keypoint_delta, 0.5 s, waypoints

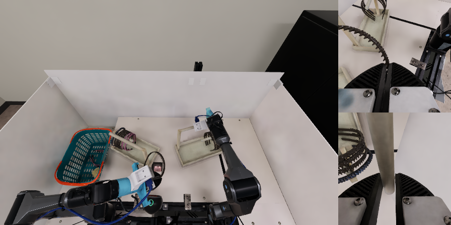R 260 682 488, 25 78 57, -28 -50 82, 17. L -45 660 165, 70 63 32, 40 2 -91, 2. Camera 923, 1 77 64, 100 -1 0

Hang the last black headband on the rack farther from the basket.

R500500500495491513505509485 L653612598546419500552421493
